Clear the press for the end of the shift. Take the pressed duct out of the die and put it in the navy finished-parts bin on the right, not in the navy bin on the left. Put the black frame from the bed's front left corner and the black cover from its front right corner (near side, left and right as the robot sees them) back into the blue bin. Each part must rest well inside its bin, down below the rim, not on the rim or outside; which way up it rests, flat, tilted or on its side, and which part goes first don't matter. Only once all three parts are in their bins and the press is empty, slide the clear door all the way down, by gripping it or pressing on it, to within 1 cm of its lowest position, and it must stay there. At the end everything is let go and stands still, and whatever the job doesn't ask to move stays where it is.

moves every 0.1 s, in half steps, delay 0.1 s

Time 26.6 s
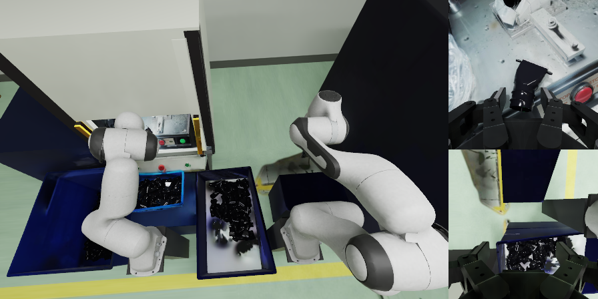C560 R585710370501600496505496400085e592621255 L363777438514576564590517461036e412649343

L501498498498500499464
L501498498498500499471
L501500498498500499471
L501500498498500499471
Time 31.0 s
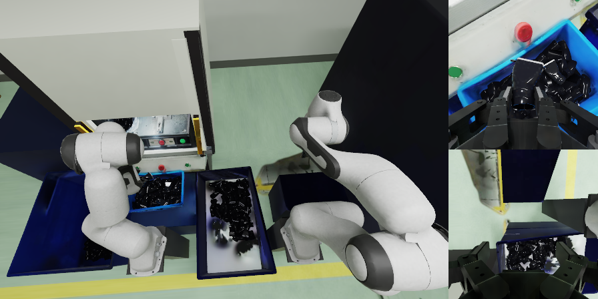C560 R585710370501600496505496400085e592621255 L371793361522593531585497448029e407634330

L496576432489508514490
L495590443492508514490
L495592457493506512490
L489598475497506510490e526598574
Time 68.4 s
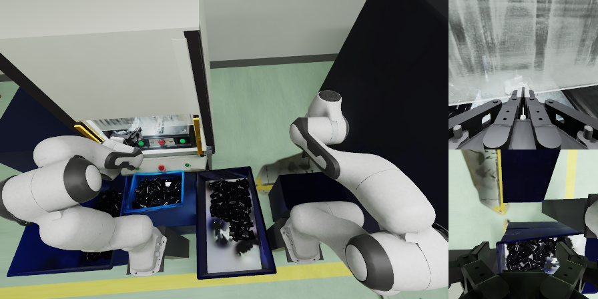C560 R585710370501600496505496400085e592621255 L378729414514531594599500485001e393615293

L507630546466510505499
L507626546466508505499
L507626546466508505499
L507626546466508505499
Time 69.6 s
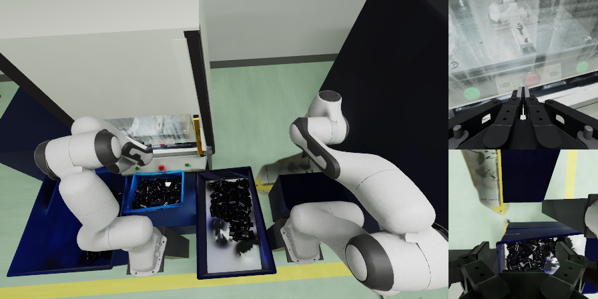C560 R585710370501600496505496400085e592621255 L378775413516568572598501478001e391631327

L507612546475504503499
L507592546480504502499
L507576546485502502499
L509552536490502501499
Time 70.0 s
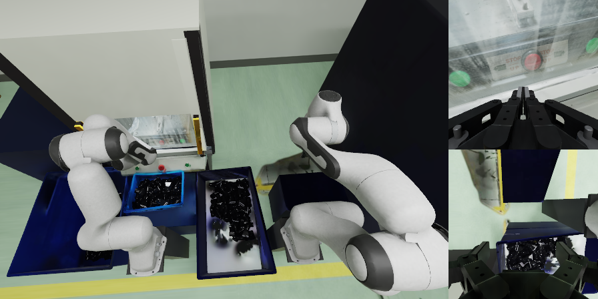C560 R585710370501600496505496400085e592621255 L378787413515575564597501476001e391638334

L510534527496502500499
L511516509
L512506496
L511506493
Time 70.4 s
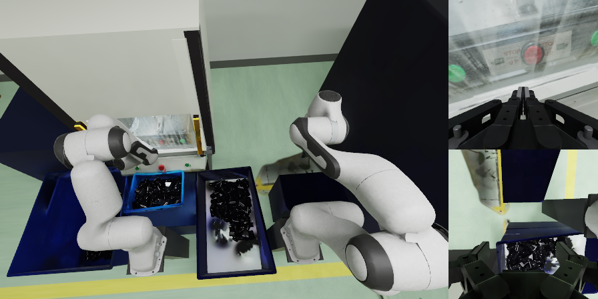C560 R585710370501600496505496400085e592621255 L378789413515576563597501476001e391640336

L512480477507500497499
L512452461512500496499
L510452464511500497499
L507460474507500500499
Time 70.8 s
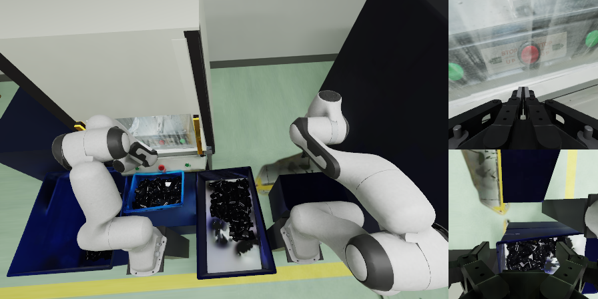C560 R585710370501600496505496400085e592621255 L379787410516574565597499476001e391638335

L504474486
L506486494
L504496498
hold
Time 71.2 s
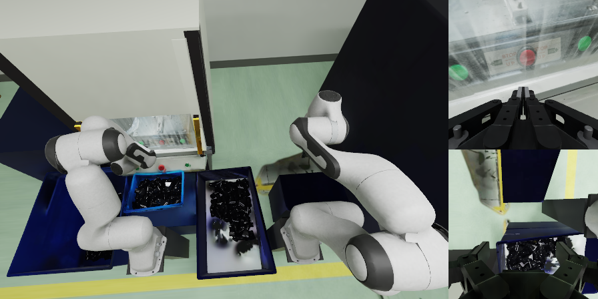C560 R585710370501600496505496400085e592621255 L379783408516572567597500477001e392634331

hold
hold
hold
hold
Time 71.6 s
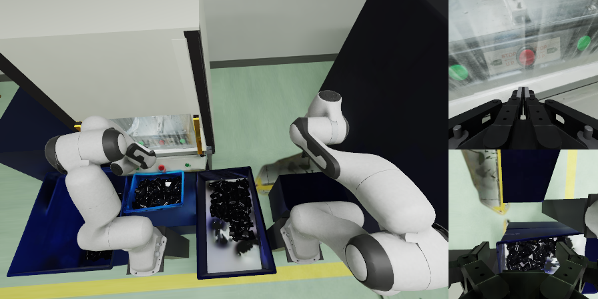C560 R585710370501600496505496400085e592621255 L379783408516572567597500477001e392634331

hold
hold
hold
L502490478492498502540
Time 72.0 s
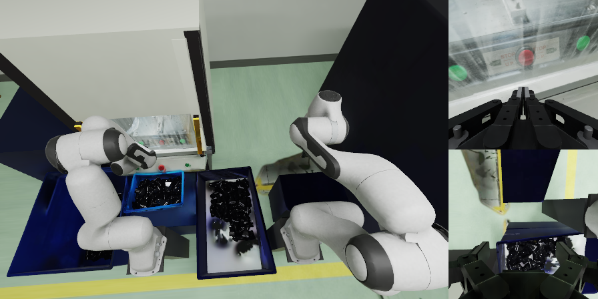C560 R585710370501600496505496400085e592621255 L380783408516572567597500476001e392634330

L502478457484498504540
L505468430474496505540
L509458415466496505540
L513456417469496505540
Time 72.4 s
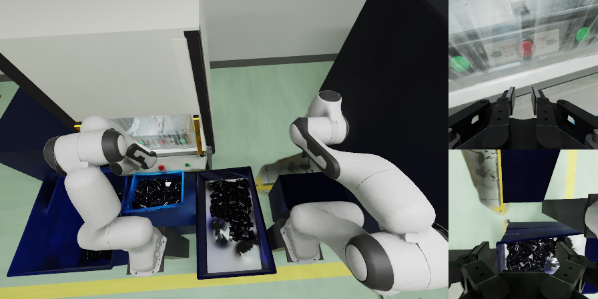C560 R585710370501600496505496400085e592621255 L379781400513579560597501478033e393631327

L515458413467496504540
L515462409467496504540
L513468417469496505534
L512470414469496505524
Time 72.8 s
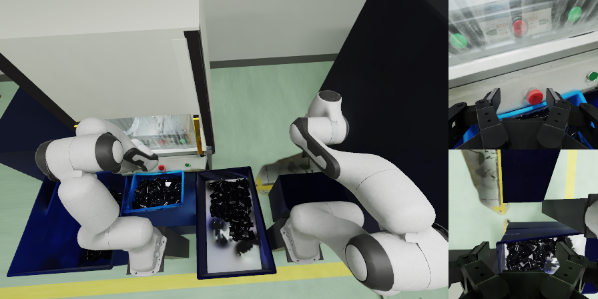C560 R585710370501600496505496400085e592621255 L381777388510588547598500479070e395626320

L508474416468496506515
L505476421471496506505
L500478446481496505500
L497480454485496505500
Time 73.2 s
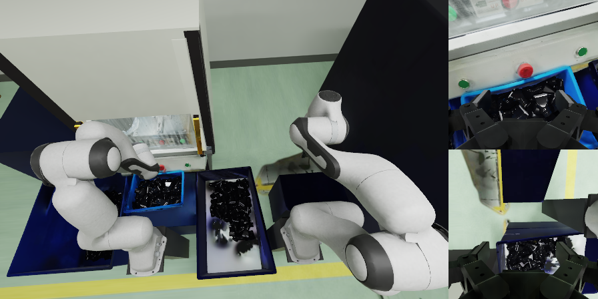C560 R585710370501600496505496400085e592621255 L384775377509593534598499479085e396623315

L493482461485496505500
L494482464487496506500
L495482469489494507500
L497482475491494507500
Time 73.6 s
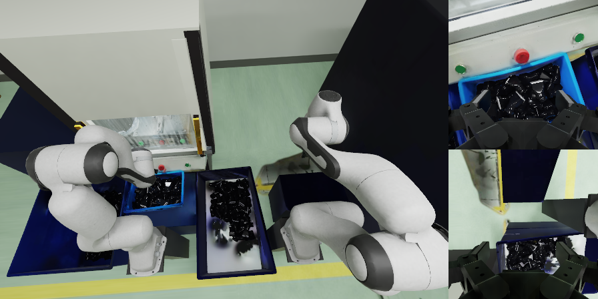C560 R585710370501600496505496400085e592621255 L384774370508596526598498480085e397621310

L495482481491496507500
L495484485493496508500
L494484487494496506500
L497484486496496507500
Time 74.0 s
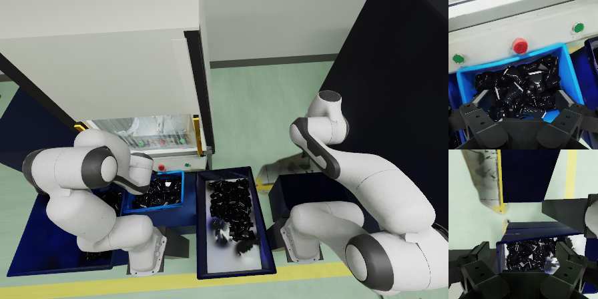C560 R585710370501600496505496400085e592621255 L385774366507598521598497481085e398619307

L497484493499496506500
L497484501501498505500
L498486508501498505500
L497486512501498505500
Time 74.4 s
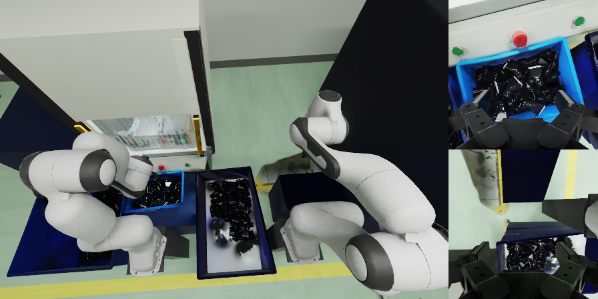C560 R585710370501600496505496400085e592621255 L384773363506598519598497482085e398618305

L498488515503498507500
L496488514504498505500
L497490512
L499494509
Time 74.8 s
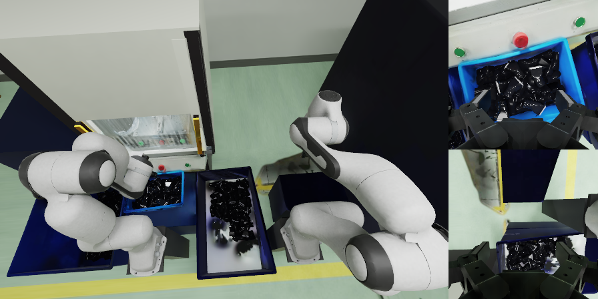C560 R585710370501600496505496400085e592621255 L384772364505598520598499482085e398618304

L500496507
hold
hold
hold
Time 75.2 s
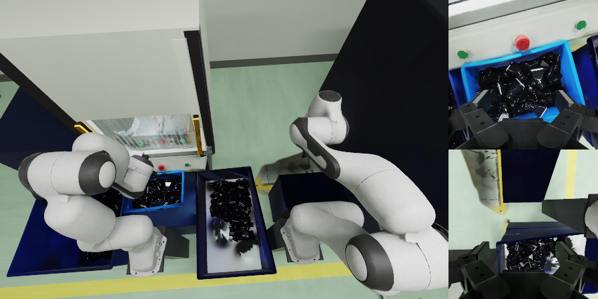C560 R585710370501600496505496400085e592621255 L384772365504598521598500482085e398618304

hold
hold
hold
hold
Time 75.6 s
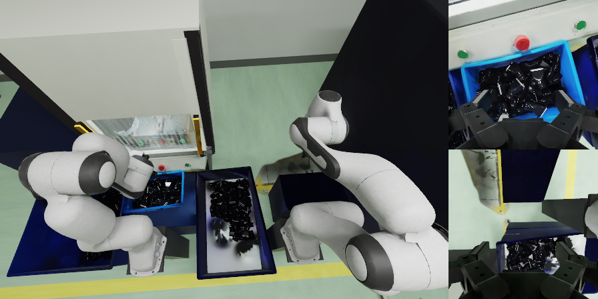C560 R585710370501600496505496400085e592621255 L384772365504598521598500482085e399618304

hold
hold
hold
hold
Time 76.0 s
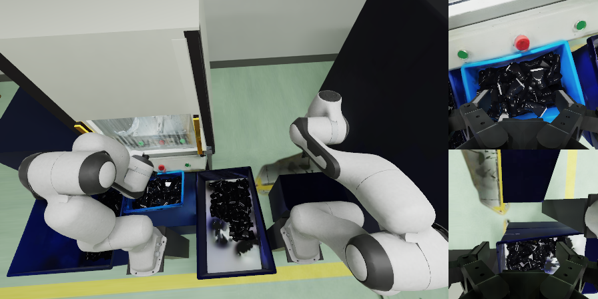C560 R585710370501600496505496400085e592621255 L384772365504598521598500482085e399618304

hold
hold
hold
hold
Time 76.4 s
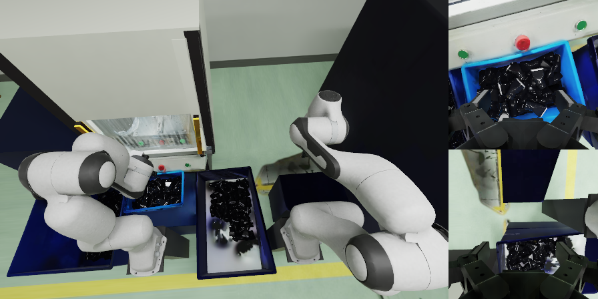C560 R585710370501600496505496400085e592621255 L384771365504598521598500483085e398618304

done
